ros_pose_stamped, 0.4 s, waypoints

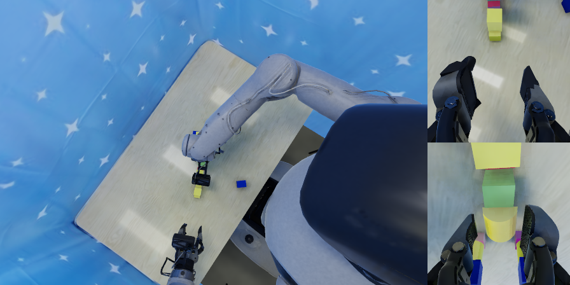R 365 16 39, 0 0 -100, 89 45 0, 49. L 233 259 123, 36 -74 -56, -90 -44 0, 45. Camera 260 88 1032, 10 -14 -98, -82 -57 0
right_pose: {position: {x: 0.3654, y: 0.0159, z: 0.0395}, orientation: {x: 0.524, y: 0.851, z: 0.000, w: 0.000}}
right_gripper: {position: 0.0493}
left_pose: {position: {x: 0.2332, y: 0.2592, z: 0.1229}, orientation: {x: 0.749, y: -0.471, z: 0.396, w: 0.246}}
left_gripper: {position: 0.0451}

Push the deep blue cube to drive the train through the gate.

right_pose: {position: {x: 0.3647, y: 0.0170, z: 0.0499}, orientation: {x: 0.524, y: 0.851, z: 0.000, w: 0.000}}
right_gripper: {position: 0.0505}
left_pose: {position: {x: 0.2332, y: 0.2591, z: 0.1229}, orientation: {x: 0.748, y: -0.471, z: 0.397, w: 0.247}}
